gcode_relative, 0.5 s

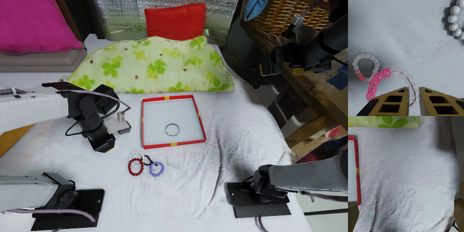R 278 -353 309, 47 0 -88, 1 -100 1, 94. L 168 215 73, -2 1 -100, -80 -60 1, 8. Camera -75 -1 556, 61 -6 -79, -5 -100 3

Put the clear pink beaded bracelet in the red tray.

T1 G91 G1 X0.0 Y0.0 Z0.0 A0.0 B0.0 C0.0 S94.0
T2 G91 G1 X27.5 Y-65.9 Z1.8 A0.7 B0.0 C3.4 S0.0
